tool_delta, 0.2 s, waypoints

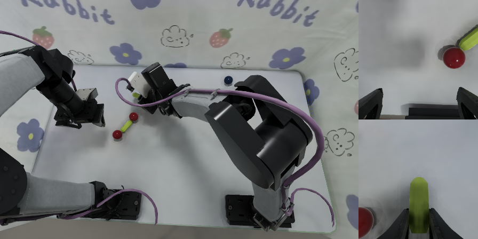R -151 557 284, -65 69 33, 49 3 87, 18. L -299 504 162, 2 98 -22, 100 -1 6, 74. Camera 606, -2 94 33, 100 2 0

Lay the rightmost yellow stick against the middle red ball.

R524464465512515485486 L500500500500500500499
